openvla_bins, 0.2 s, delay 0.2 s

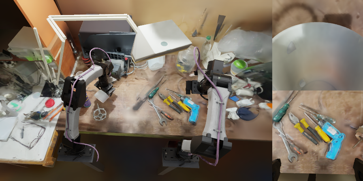R 318 -6 812, 0 11 99, 100 3 -1, 90. L -215 11 1075, -5 60 80, 80 50 -32, 85. Camera 986, 1 -55 -84

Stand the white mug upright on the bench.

128 128 128 128 128 128 255 136 125 120 146 138 119 201
